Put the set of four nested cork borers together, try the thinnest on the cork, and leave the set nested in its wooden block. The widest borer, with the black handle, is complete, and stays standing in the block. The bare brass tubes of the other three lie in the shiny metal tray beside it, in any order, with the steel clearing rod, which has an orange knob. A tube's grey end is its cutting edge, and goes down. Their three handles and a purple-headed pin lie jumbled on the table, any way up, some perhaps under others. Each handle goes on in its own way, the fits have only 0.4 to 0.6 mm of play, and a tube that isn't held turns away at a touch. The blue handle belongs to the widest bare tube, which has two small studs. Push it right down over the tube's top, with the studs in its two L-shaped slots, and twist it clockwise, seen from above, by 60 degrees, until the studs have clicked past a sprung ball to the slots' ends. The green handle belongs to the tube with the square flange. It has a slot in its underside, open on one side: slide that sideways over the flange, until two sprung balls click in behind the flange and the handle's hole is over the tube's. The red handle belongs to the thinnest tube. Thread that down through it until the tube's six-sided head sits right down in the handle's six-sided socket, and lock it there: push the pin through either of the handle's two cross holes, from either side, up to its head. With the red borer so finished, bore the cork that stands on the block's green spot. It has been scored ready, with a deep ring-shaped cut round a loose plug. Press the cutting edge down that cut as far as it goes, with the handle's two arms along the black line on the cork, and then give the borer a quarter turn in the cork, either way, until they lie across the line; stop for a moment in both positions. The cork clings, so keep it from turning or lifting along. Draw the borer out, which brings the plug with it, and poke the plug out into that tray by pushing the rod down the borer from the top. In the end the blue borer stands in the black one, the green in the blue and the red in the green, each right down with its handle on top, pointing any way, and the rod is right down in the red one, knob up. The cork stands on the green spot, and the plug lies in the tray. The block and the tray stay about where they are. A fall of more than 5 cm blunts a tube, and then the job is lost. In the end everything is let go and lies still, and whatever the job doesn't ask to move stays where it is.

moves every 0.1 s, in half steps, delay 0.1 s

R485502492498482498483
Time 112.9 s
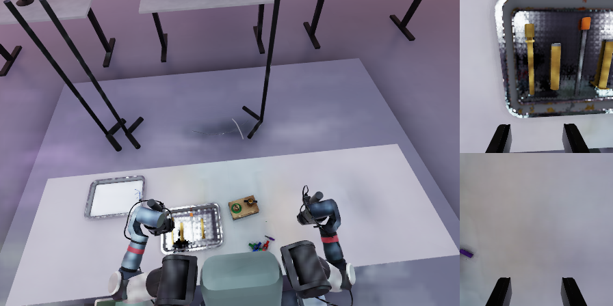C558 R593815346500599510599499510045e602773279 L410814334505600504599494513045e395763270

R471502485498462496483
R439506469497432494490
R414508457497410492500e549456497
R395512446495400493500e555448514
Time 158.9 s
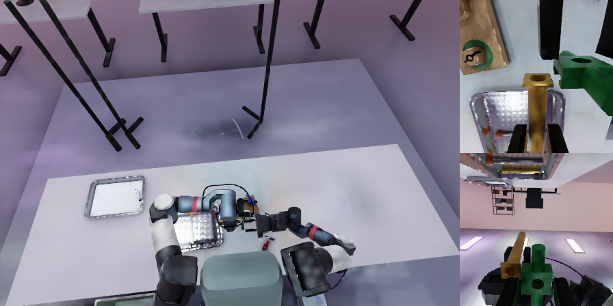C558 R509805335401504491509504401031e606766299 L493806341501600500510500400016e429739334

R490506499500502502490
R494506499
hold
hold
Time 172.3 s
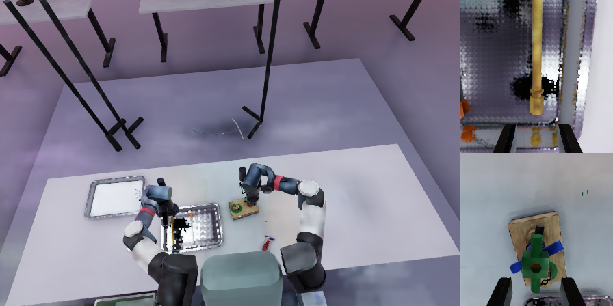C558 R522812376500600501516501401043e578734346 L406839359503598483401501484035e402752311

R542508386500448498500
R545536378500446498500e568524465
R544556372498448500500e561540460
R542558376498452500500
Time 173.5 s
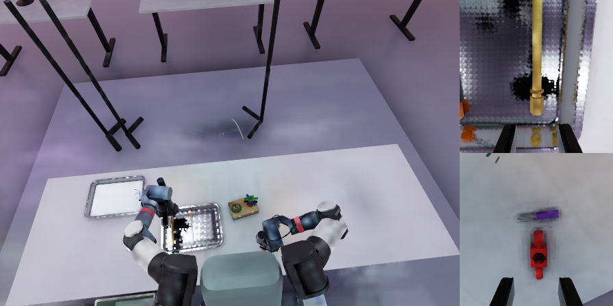C558 R541839320500600502586501448040e600749328 L406839359503598483401501484035e402752311

hold
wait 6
R500522502
R500544502498498502500
R502548500
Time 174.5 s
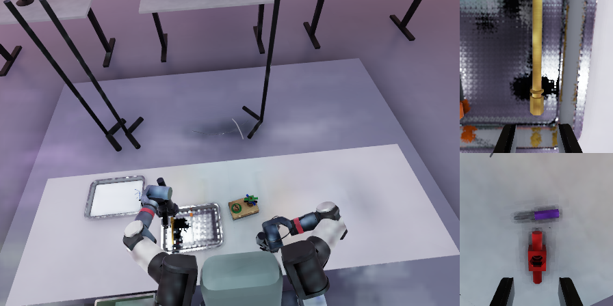C558 R541842320499600501586501449040e599751328 L406839359503598483401501484035e402752311

R502542500
R500536498
R500532498
R500518498498500500460
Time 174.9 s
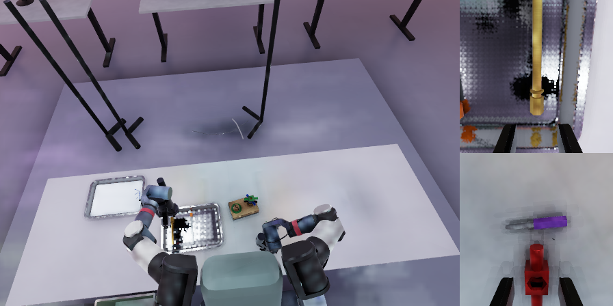C558 R541851320499600501586501449040e598754326 L406839359503598483401501484035e402752311

R500506500500500500460
R500500500500500500474e503506492
R500500500500500500476
R500500500500502500476
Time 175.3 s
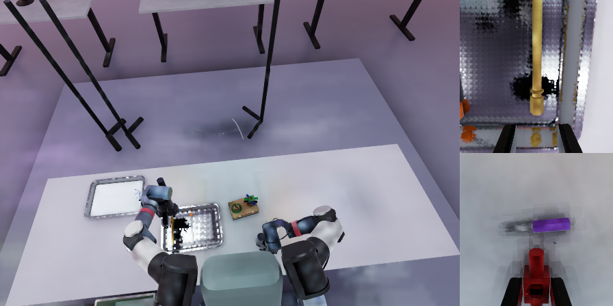C558 R541852320499600500586501450024e597756326 L406839359503598483401501484035e402752311

R500500500500502500476
hold
hold
hold
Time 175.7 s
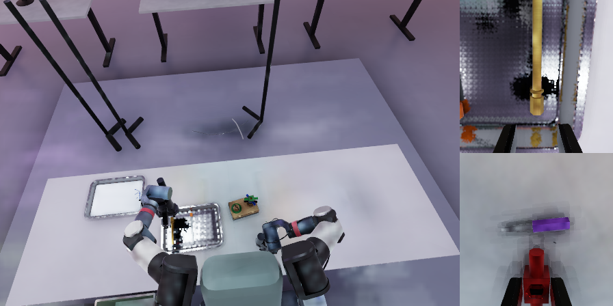C558 R541852320499600500586501449024e598755326 L406839359503598483401501484035e402752311

hold
R500474500
R500450500
R488420537500502500490
R478404570500506500490
R466404607504506500490e492452535
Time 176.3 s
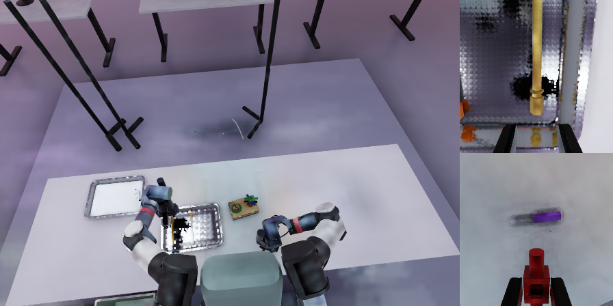C558 R540841323500600498585499448024e598751328 L406839359503598483401501484035e402752311

R463412615504506500490e482462532
R461420622504508500490
R459424622504508500490
R458432626504508500490
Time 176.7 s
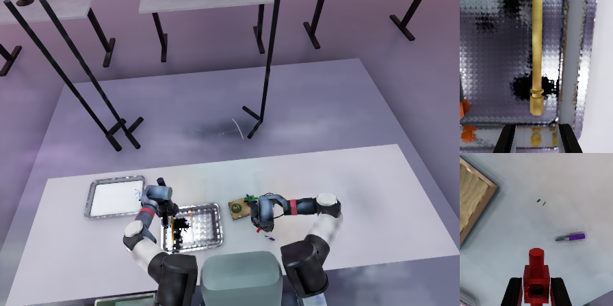C558 R533823348500600500582499443024e593742337 L406839359503598483401501484035e402752311

R458436628502508502490
R458448624502510502490e440496530
R459458618502510500490e431504527
R470488577
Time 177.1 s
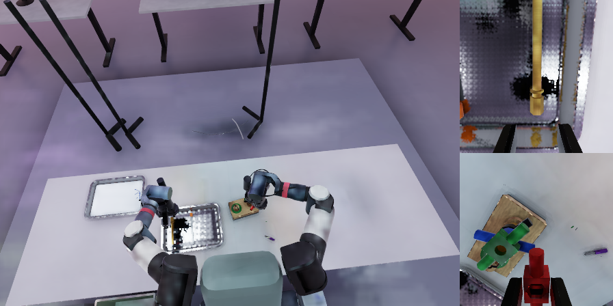C558 R525813373501600500579500438024e583738343 L406839359503598483401501484035e402752311

R479508548
R492512519
R495502506
hold
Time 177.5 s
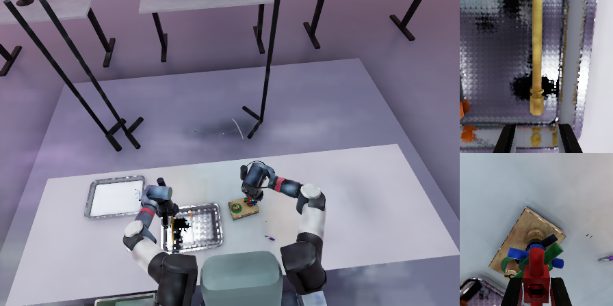C558 R523814379500600500578500438024e576740345 L406839359503598483401501484035e402752311

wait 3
R500512500
R498526500
R500522498
R500510498
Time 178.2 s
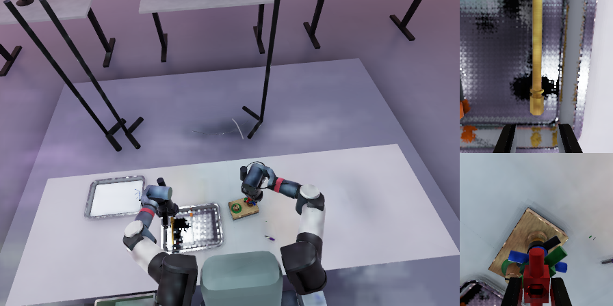C558 R523816379500600501578500438024e576741345 L406839359503598483401501484035e402752311

hold
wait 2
R500502500500502500514
R500500500500502500514
R500500500500500500513
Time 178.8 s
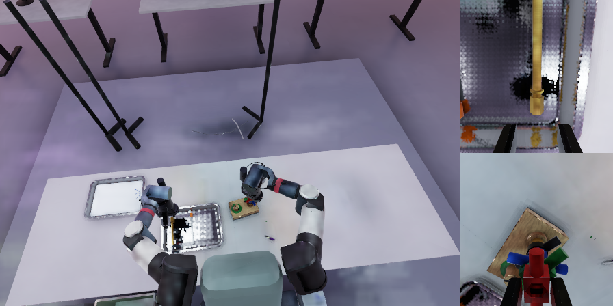C558 R523817379500600501578500438030e575741345 L406839359503598483401501484035e402752311

hold
hold
hold
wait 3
R502472498500500500489
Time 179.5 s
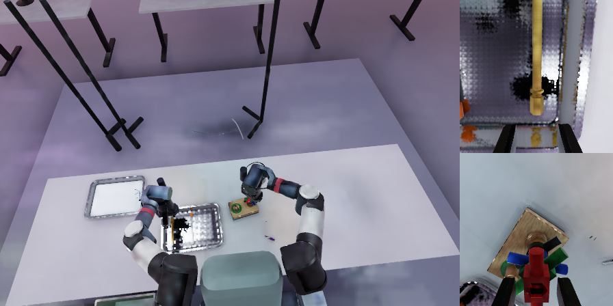C558 R523817379500600501578500438037e577740345 L406839359503598483401501484035e402752311

R502446498500498500489
R526456467507456511493
R552482429514414518500
R579524402516404516500
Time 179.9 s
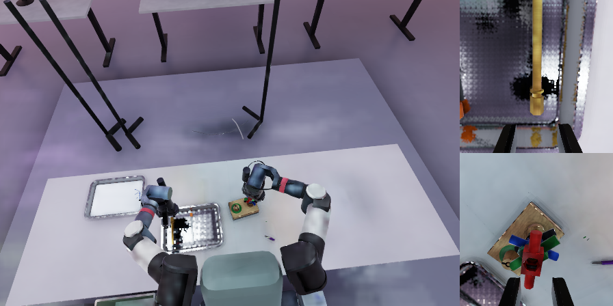C558 R525810374494600504590507457027e584737342 L406839359503598483401501484035e402752311

R580544396521404514500e632498410
R582560388523408511500e618496398
R578562392525412511500
R578568392527414509500
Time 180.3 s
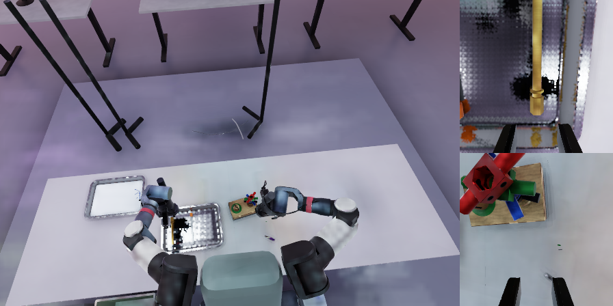C558 R541820352476596513591518537027e611735323 L406839359503598483401501484035e402752311

R578574392530416505500
R569576399532422503500
R560578406532426503500
R539564436522450500500
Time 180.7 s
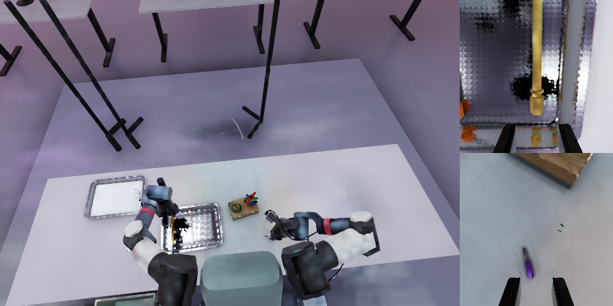C558 R554835334462591519553504585027e621732309 L406839359503598483401501484035e402752311

R522550460510472499500
R502524486504488500500
R503510494e501510488
Re503506490
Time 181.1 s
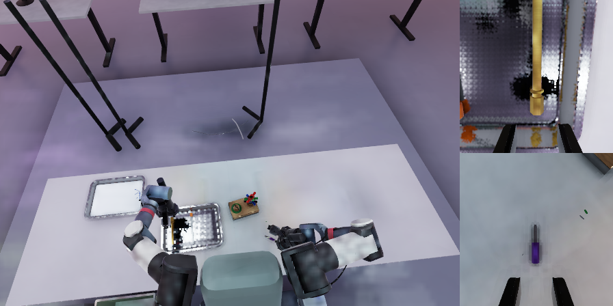C558 R556841329461590518541500591027e622734305 L406839359503598483401501484035e402752311

hold
hold
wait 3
R492518503 L500520504
R483538506 L499540510
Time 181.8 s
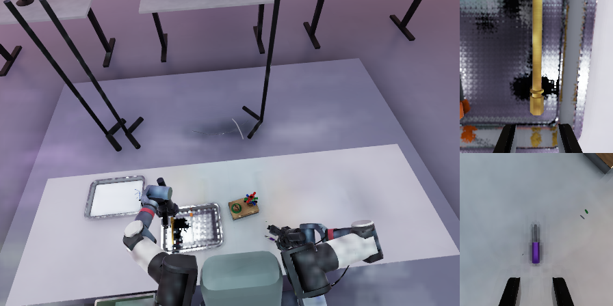C558 R556843329461590518542500591027e622737304 L406841360503599483401501484035e404753311

R479542508 L502546504
R481538506 L504542498
R485532506 L503538494
R485528504 L503534494
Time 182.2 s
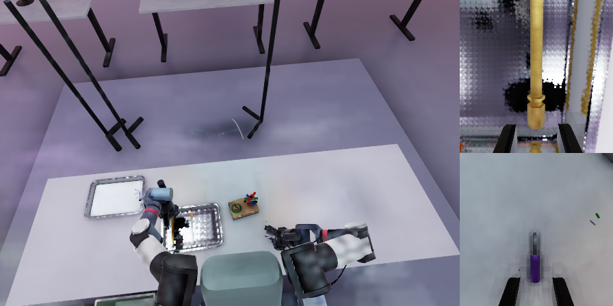C558 R553850331461590518542500591027e619744305 L406849360503598483401501484035e409756314

R492516503502500502473 L502520496498500500465
R496504500502500502473 L502506498498500500465
R500500498500500500485 L502500502500500500478
R500500500500500500490 L502500500500500500482
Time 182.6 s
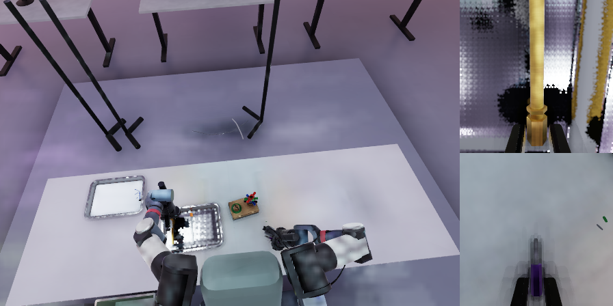C558 R552852331460590519542500591010e618746305 L406852359504598482401501484019e410757314

R500500500500500500490 L502500500500500500482
R500500498500500500490 L500500500500500500481
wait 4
R500478500 L500478500
R500454500 L500456500
R500420520496504502490 L502434500502502498490
R500398538493510505490 L508424501504504496490
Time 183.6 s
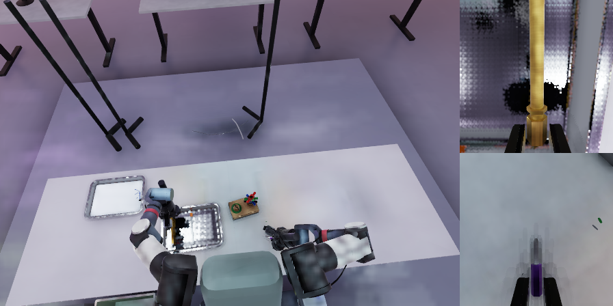C558 R551844331460590517544503590010e620739306 L407844359504598483401501484019e405754311

R501386563491512507490 L543416509520512486490
R500388572489514507490 L577414514533518477490
R496388590491516507490 L593416514537520476490
R492392590489518509490 L597422514535520478490
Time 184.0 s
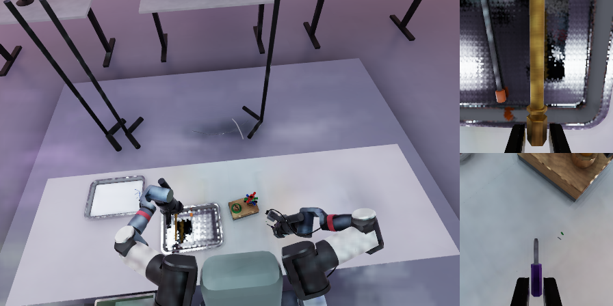C558 R551822344457589513553513584010e621722312 L421827362516599501401516497019e395748303

R490406591489518507490 L603426515537520478490e478496461
R486416591489516505490 L607426518536518480490e487506468
R480442570495510506490 L607428518536518482490
R477466548500504504490e492514515 L609428520538518482490
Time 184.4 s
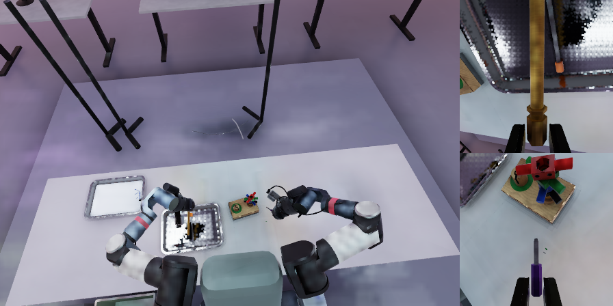C558 R549807358455589511560521577010e619715316 L440814366530593520405528514019e391747296

R486488521e497516508 L609432518540516484490
R493496509 L613432518540516484490
L617432517540516486490
L617432519542514486490e537556508
